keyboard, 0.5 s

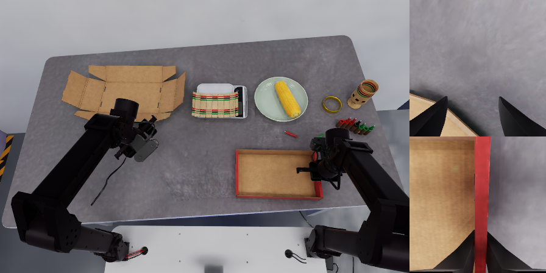R 330 848 219, 1 100 1, 100 -1 -5, 8. L -244 773 333, 11 96 25, -73 25 -64, 47. Camera 878, -5 91 41, 100 5 0

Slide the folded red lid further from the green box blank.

R> d59 s4 x8 L> a30 r2 w18 i3 q10 l3
